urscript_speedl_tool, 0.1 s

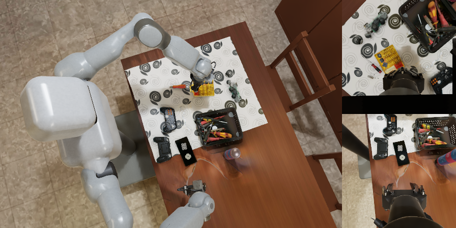R 116 1333 -78, -4 98 20, 98 0 18, 70. L 150 1390 452, 4 99 -9, -44 -7 -90, 9. Camera 1454, 0 98 22, 100 0 0

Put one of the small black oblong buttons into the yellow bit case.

speedl(in_tool([0.000, 0.000, 0.000, 0.00, 0.00, 0.00]), a=5) # right
rq_move(54) # right
speedl(in_tool([0.140, -0.166, 0.012, 0.22, 0.24, -1.23]), a=5) # left
rq_move(245) # left
